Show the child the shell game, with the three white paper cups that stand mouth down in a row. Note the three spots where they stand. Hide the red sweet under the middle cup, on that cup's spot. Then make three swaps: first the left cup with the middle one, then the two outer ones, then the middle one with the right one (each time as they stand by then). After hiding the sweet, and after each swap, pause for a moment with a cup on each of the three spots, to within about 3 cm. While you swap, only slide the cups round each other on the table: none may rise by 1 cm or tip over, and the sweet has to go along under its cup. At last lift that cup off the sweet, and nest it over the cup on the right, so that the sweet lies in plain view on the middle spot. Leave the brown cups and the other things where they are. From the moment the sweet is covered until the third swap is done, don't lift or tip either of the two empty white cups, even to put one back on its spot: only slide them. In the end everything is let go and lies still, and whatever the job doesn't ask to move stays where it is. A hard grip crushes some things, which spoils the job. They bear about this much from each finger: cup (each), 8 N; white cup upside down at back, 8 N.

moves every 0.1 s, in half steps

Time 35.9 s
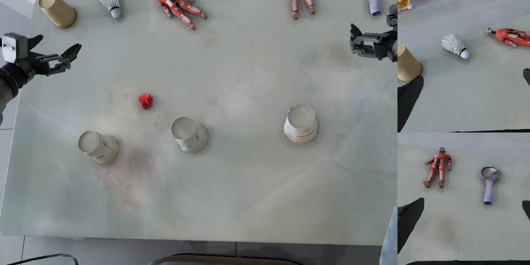C569 R543674349485558580598498519101e520634204 L380674363528557578594501466101e375634214

L519506479500506500495
L536510460498514500495
L563522429496524501495
L580524410496530503495e459476436
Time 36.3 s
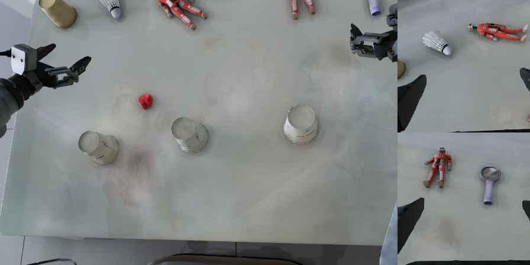C569 R543674349485558580598498519101e520634204 L389676353537558573589501455095e373632207

L592530396496532503495e456472430
L593530391496534503495
L595530391494536501495
L592528394496534503495
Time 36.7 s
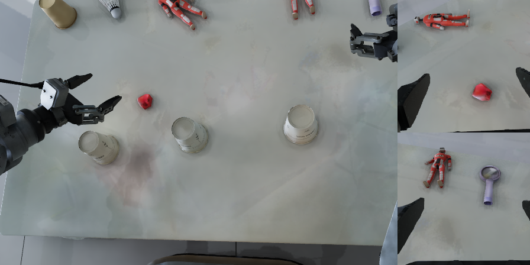C569 R543674349485558580598498519101e520634204 L408682332552560561576501435089e366627195

L592528396496534503495
L595530391496534503495
L583524403498530502495
L576522410496528503495
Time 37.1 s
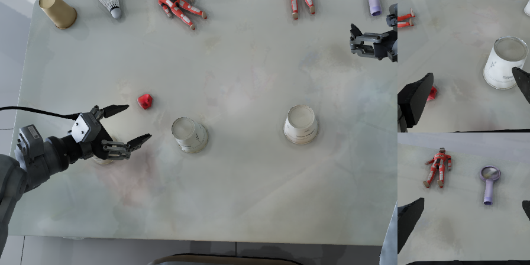C569 R543674349485558580598498519101e520634204 L426687312563562547559501419082e363623189

L556516434496522503495
L543510452498516500495
L522506476500508500495
L508502488
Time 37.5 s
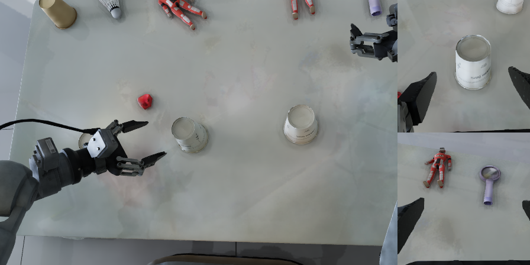C569 R543674349485558580598498519101e520634204 L433689305566563540552501414076e362622187

hold
hold
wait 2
L526520508
L550540518
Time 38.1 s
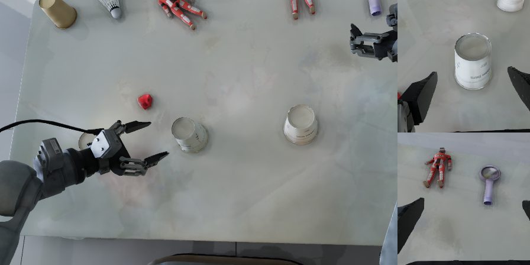C569 R543674349485558580598498519101e520634204 L435692305566563540551501414075e363623189

L565548524500500498495
L561548526500500498495
L548540522500500498495
L536530520500500500495e506514536
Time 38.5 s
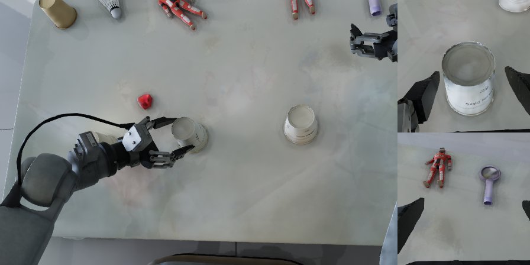C569 R543674349485558580598498519101e520634204 L446700310566563541552501414070e369628195

L518516511500500500495e494506525
L507506503498502500495
L500502500498500500495
L500500502500500500495
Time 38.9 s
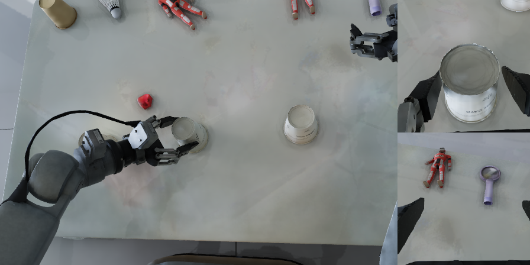C569 R543674349485558580598498519101e520634204 L447702311566563540551501414063e369629197

L500500502500500500495
L500500502500500500495
L500500502500500500495
L500500500500500500495
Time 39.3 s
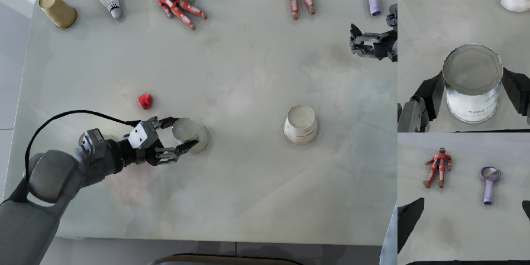C569 R543674349485558580598498519101e520634204 L447702311566563540551501414057e368628197

L498480502
L496458503
L493452507
L489458510
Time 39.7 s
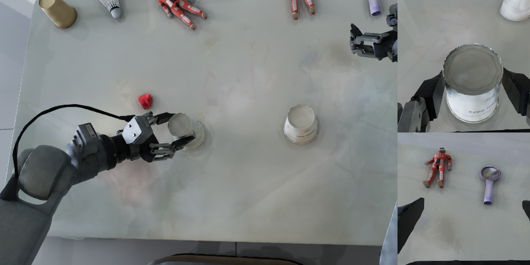C569 R543674349485558580598498519101e520634204 L447696311567563540551501414057e367628197

L493478505
L498492502
hold
Le492496499
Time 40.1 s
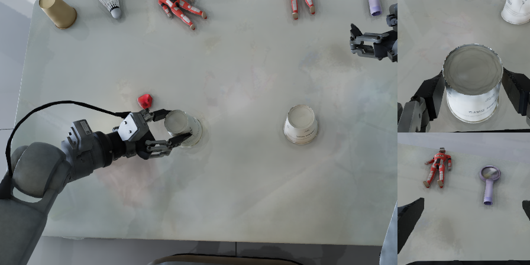C569 R543674349485558580598498519101e520634204 L446693312566563540551501414057e366628197

L476500516500496500500
L455500536500494500500e492502515
L431500560500492500500
L419498572500490500500
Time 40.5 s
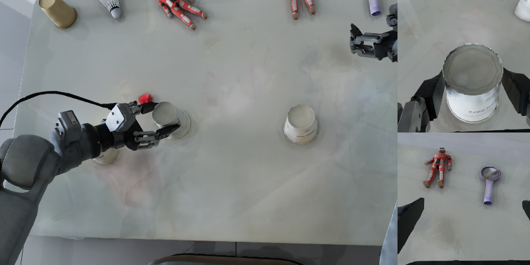C569 R543674349485558580598498519101e520634204 L437693320565563542555500416057e364628201

L411500578502490502500
L415500575502490502500
L422502568500492500500
L429504562500492500500
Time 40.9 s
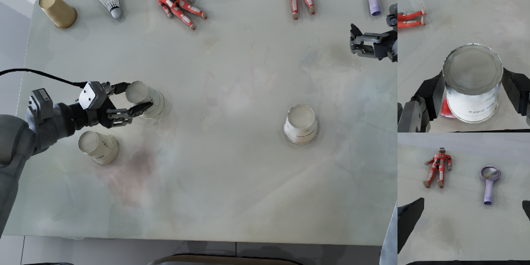C569 R543674349485558580598498519101e520634204 L421693333562563546559500420057e361628209

L454524540
L481544517
L496546503
L502536500
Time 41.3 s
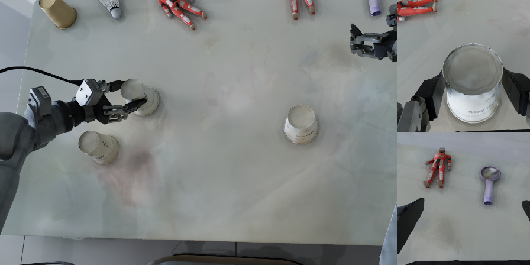C569 R543674349485558580598498519101e520634204 L416700337561563547561501420057e361629213

L515516491
L529506479500502500500
L552500457500506500500
L564500445500508500500
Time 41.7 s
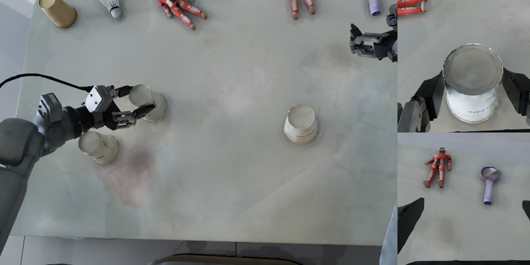C569 R543674349485558580598498519101e520634204 L423702332562563546559501419057e363629210

L576500435500508498500
L578500434500508498500
L578500432500508498500
L576500435500508500500
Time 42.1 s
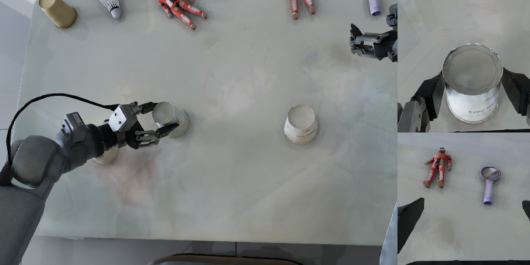C569 R543674349485558580598498519101e520634204 L437702320565563543554502416057e366629202

L564500445498508500500
L551500455498506498500
L532500472
L521500480e489494496
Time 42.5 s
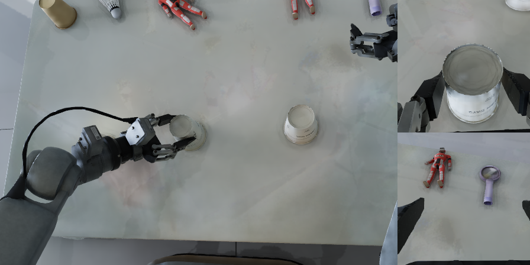C569 R543674349485558580598498519101e520634204 L446702312566563541552501414057e368629198

L511500490e486496502
L503500493
L502500498500502500507
L500500500500502500507
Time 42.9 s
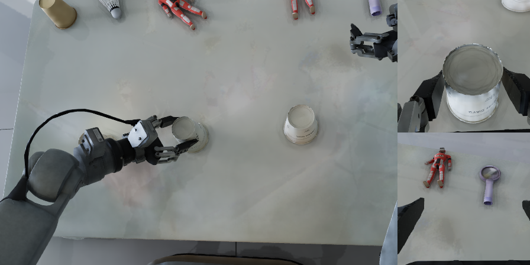C569 R543674349485558580598498519101e520634204 L447702311566563540551501414060e366628199

L500500500500500500505
hold
hold
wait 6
R474502492500494500495 L500500500500500500495
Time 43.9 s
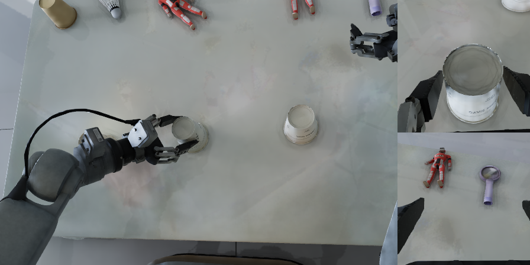C569 R543674349485558580598498520100e520634203 L447702311566563540551501414062e366628199

R447506485500488500495 L500500500500500500495
R404512471498478500495 L500500500500500500495
R378514461498472500495e513490455 L500500500500500500495
R365514457498470500495e517488455
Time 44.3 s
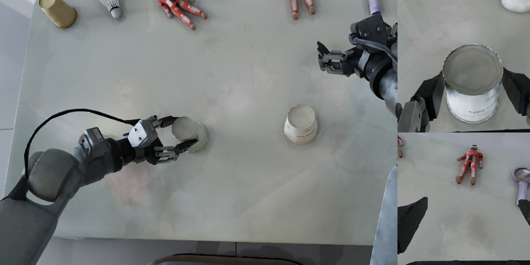C569 R527676344475558577595499532095e520634198 L447702311566563540551501414057e366628199

R365516456498470498495
R361514456498470500495 L482500491e481490493
R361514456498468500495 L466500481500496500500e472482480
R361514456498468500495e518492485 L438504466500494502500
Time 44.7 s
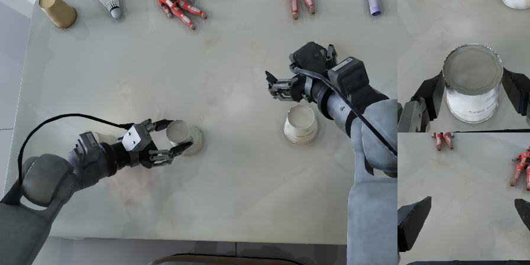C569 R496680334457560568584499554088e521632193 L443701309566563541553501415057e362625196

R363514456500470500495e521492490 L421502454500494500500
R363514454500470498495 L400504446500490502500
R361516454498468500495 L393504441500490502500
R361512458498468500495 L392504437498490502500
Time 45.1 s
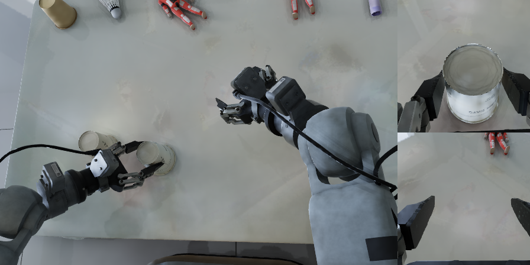C569 R469683325444560557571499571081e523632193 L424701298564562546558501418057e355616184

R364512460498470500495 L389504439498490502500
R361514456498470500495e503506530 L391502441498490502500
R363516456498470500500e504506538 L389504439498490502500
R365516456498468498500 L386504450498490502500
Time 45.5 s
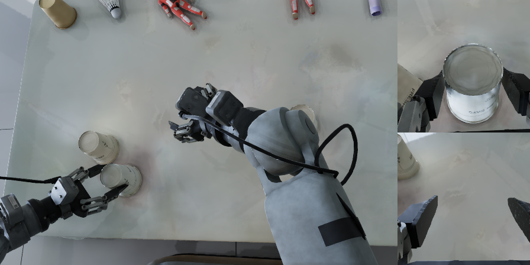C569 R441685317434561543554500584076e522633199 L403701287560562550563501423057e349606174

R367516455498470498500 L379508457498490502500
R363514456498470500500 L382504483500494502500
R365518454498470498500e478510562 L386506497
R380516461500472498500e483506566 L406504509
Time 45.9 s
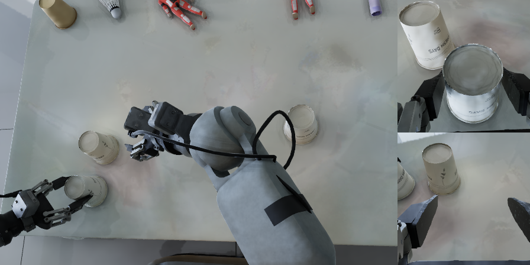C569 R414688308427562528536500593076e517635209 L382701283559563552566500425057e344600172

R393514465500474498500 L422504509
R418512473500480498500 L451502508
R440508480500486500500 L467502508e499506506
R472506490500494500500e503498528 L487500504e505508503
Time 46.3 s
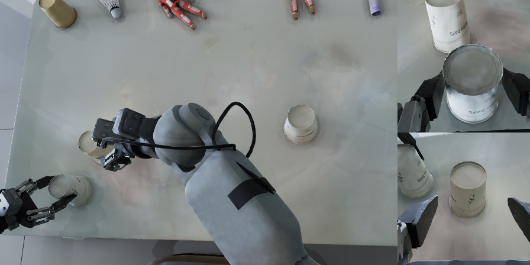C569 R399690303424562519524500597076e512636217 L373702284558563552566501425057e342599175

R491504495e511498518 L492500503
R502506500
hold
hold
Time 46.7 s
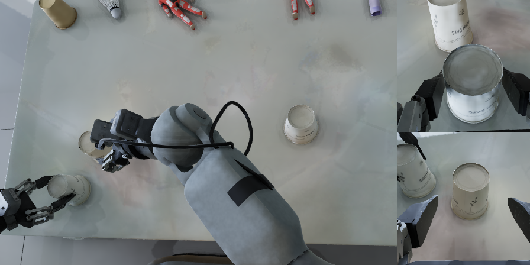C569 R399690303424562518523500597076e513636219 L373702284558563552566501425057e342600174

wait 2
R479520506
R457538511
R445546509498498500495
R447550511498498498495e472496549
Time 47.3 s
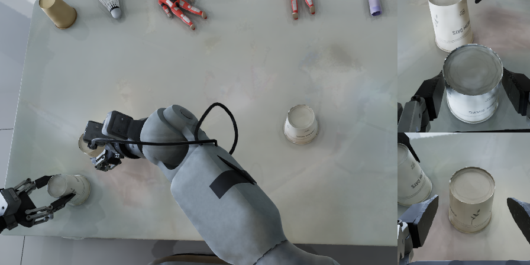C569 R390697305424562518523501597074e507636223 L372702284558563552566501425057e342600174

R459542511500500498495e488494549
R470532505500498498495
R484516501500498500495
R494504501500500500495
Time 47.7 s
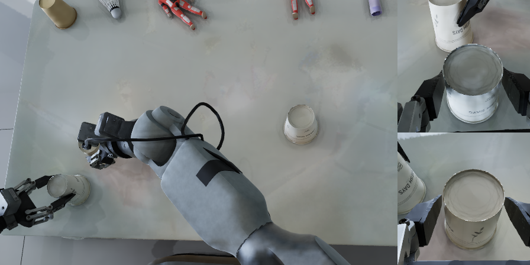C569 R385702306424563518523500597068e504635229 L372702284558563552566501425057e342600174

R500500500500500500495
R500500500500500500495
R498500500500500500495
R498500500500500500495
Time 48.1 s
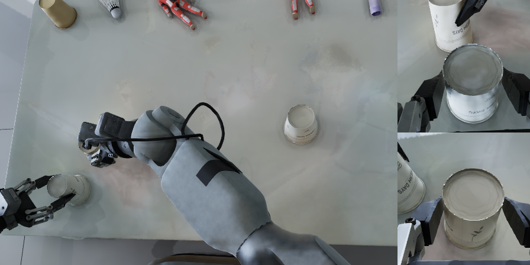C569 R385702306424563518523500597061e505635229 L372702284558563552566501425057e342600174

R500500500500500500495
R500498500500500500495
R518500501500504500495
R539500502500508500500
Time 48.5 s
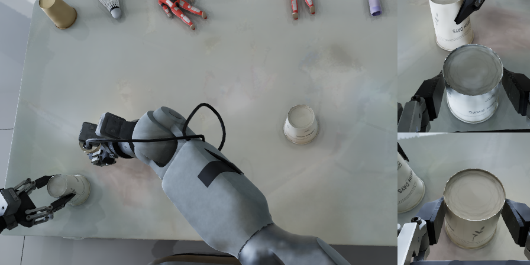C569 R386702306424563518523500597056e505635229 L372702284558563552566501425057e342600174

R572502504498512500500e566496481 L508500511
R590500507500516500500e581494476 L516500522
R609502508502518498500 L529500538
R614500501500518500500 L536500549
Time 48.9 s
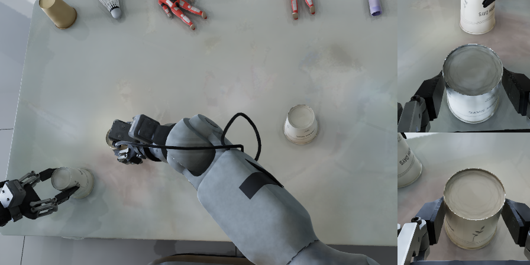C569 R405702308427562527535500594056e520634222 L376702290558563552566501425057e343603177

R620500504500520500500 L546500557
R623500508500522500500 L549500563
R612500506500520500500 L549498561
R607500507500518500500 L546498557
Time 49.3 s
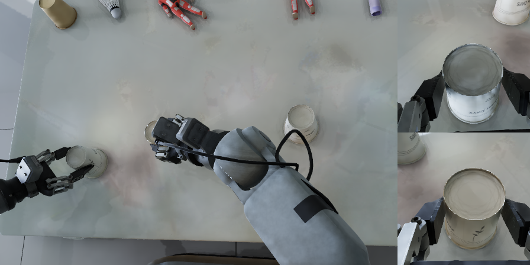C569 R429702309431562537548501588056e532631210 L384702302558563552566501425057e344609184

R588500506500516500500 L538498546
R572500504500512498500 L531498538
R545500501500508498500 L520500525
R531500503 L512500514
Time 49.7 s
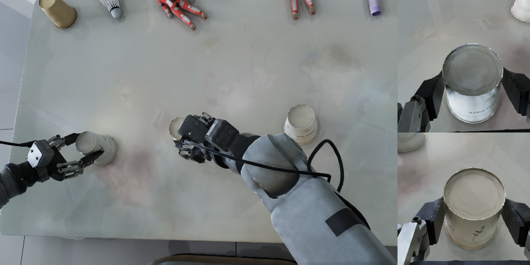C569 R441702310435563542554500584056e537628205 L389701309558563552566501425057e346612188

R514500500 L507502505
R508500501
hold
hold
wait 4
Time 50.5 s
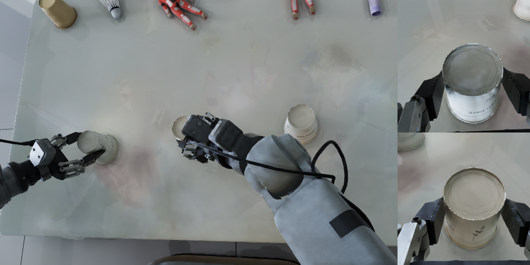C569 R442702310435563543555500584056e538628204 L390702309558563552566501425057e346613189

R500500500500500500519 L500500500500500500507
R500500500500500500519 L500498500500500500507
R514478489500500500513 L500498500500500500505
R529458481
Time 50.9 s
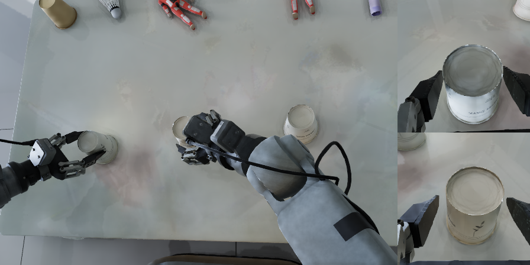C569 R444700309435563542555500584074e541626202 L390702309558563552566501425063e346613189

R560434472500502502500
R582420466500504502500
R611440475502510500500
R623460484502514500500
